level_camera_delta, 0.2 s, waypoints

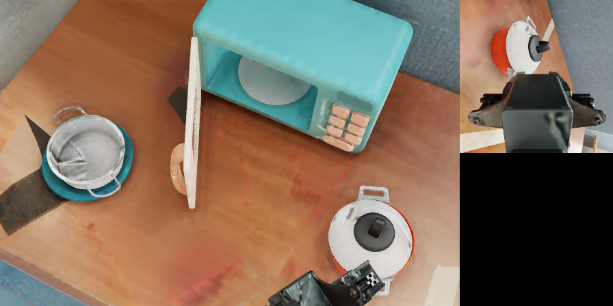R 119 678 167, 68 49 55, 49 -86 16, 27. Camera 768, 0 91 41, 100 0 0

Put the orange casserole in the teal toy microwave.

R496522479497492474501
